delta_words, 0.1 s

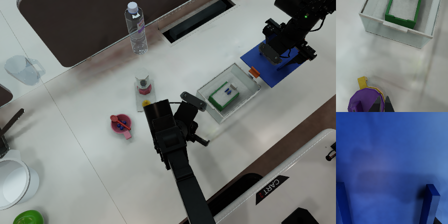R 354 599 436, 0 100 1, -61 -1 79, 81. L 64 644 221, 39 78 50, 83 -6 -55, 5. Camera 772, 0 93 37, 100 0 0

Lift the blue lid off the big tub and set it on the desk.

R right 35 down 28 away 18 ccw 1 close 14 L right 0 tipaway 0 close 1
